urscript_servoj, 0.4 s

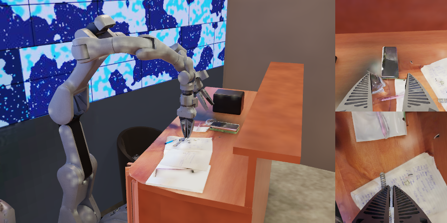R joints 51 14 -128 -64 98 -60 18, 460 75 30, 3 -3 -100, 97 -22 3, 8. L joints 51 73 -2 -124 -117 53 52, 524 310 137, 58 -6 -81, -8 -100 1, 95. Camera 966 -1674 837, -31 89 -34, 94 33 0
servoj([0.8824, 0.2454, -2.2310, -1.1184, 1.7045, -1.0444, 0.3078]) # right
rq_move(238) # right
servoj([0.8840, 1.2761, -0.0275, -2.1656, -2.0452, 0.9329, 0.8989]) # left
rq_move(54) # left

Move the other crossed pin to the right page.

servoj([0.8451, 0.2680, -2.2226, -1.0713, 1.6498, -1.0551, 0.3403]) # right
rq_move(236) # right
rq_move(51) # left
